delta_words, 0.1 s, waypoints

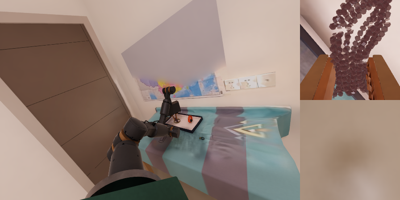R 420 862 -365, 52 84 14, 23 2 -97, 72. L 34 518 811, 0 100 1, 99 0 11, 15. Base. Head 77 37. Camera 609, -13 31 94, 92 38 0

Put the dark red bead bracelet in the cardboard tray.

R right 0 tipaway 0 L right 38 away 18 cw 12 close 15 B500500500 E499500
